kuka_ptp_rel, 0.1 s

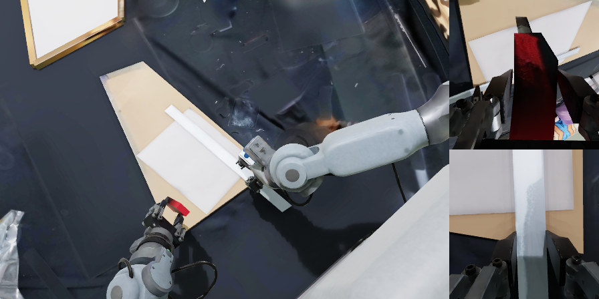R joints -43 63 -43 86 84 -24 55, 338 -59 25, 29 4 -96, 14 -99 0, 29. L joints 80 -60 -20 -99 -147 1 -43, 382 156 144, 45 -50 -74, 89 16 43, 43. Camera 143 200 1126, 26 -22 -94, -64 -77 0

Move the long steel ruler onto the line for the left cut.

R: PTP_REL {A1 -0.02, A2 1.94, A3 -0.03, A4 -0.08, A5 0.12, A6 -0.03, A7 2.21}
R: GRIP(14.0)
L: GRIP(21.9)
